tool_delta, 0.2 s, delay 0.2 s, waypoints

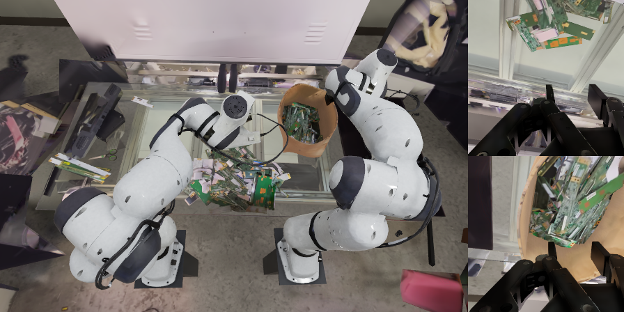R 443 843 708, -8 96 29, -99 -3 -17, 44. L 6 841 591, -1 89 46, -98 9 -20, 43. Camera 1168, 1 89 46, 100 -1 0

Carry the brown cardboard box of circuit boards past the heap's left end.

R454458551496507495501 L518378554500500496501
